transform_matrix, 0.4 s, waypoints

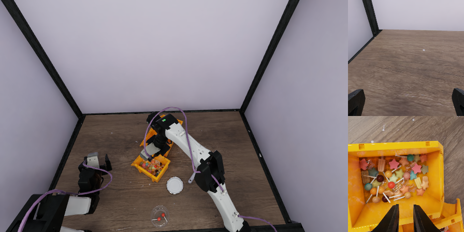R 347 41 134, -12 36 -93, 62 75 21, 14. L 361 331 97, 95 21 -23, 20 -98 -5, 87. Camera -55 -30 873, 66 -5 -75, -5 -100 1
right matrix: -0.773 0.623 -0.118 0.347 0.553 0.753 0.356 0.041 0.310 0.211 -0.927 0.134; gripper: 0.014
left matrix: 0.237 0.203 0.950 0.361 -0.001 -0.978 0.209 0.331 0.971 -0.051 -0.232 0.097; gripper: 0.087

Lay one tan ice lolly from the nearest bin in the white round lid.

right matrix: -0.767 0.599 -0.231 0.330 0.569 0.801 0.185 0.035 0.296 0.010 -0.955 0.072; gripper: 0.009
left gripper: 0.088
